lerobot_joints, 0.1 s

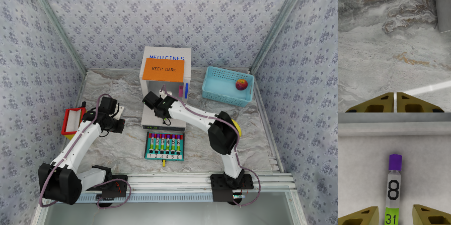R joints 53 116 98 -53 26 52, 338 16 135, 52 -5 -85, -7 -100 1, 27. L joints -14 67 52 -55 1 0, 246 249 141, 33 -8 -94, -22 -98 0, 0. Camera -161 -1 978, 50 0 -86, -1 -100 0
{"right_j1.pos": 52.6, "right_j2.pos": 116.3, "right_j3.pos": 98.3, "right_j4.pos": -53.4, "right_j5.pos": 26.3, "right_j6.pos": 52.3, "right_grip.pos": 29, "left_j1.pos": -14.4, "left_j2.pos": 66.6, "left_j3.pos": 51.8, "left_j4.pos": -54.6, "left_j5.pos": 0.5, "left_j6.pos": 0.5, "left_grip.pos": 0}

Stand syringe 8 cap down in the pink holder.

{"right_j1.pos": 52.6, "right_j2.pos": 116.0, "right_j3.pos": 97.6, "right_j4.pos": -51.9, "right_j5.pos": 26.2, "right_j6.pos": 52.0, "right_grip.pos": 30, "left_j1.pos": -14.4, "left_j2.pos": 66.6, "left_j3.pos": 51.8, "left_j4.pos": -54.6, "left_j5.pos": 0.5, "left_j6.pos": 0.5, "left_grip.pos": 0}
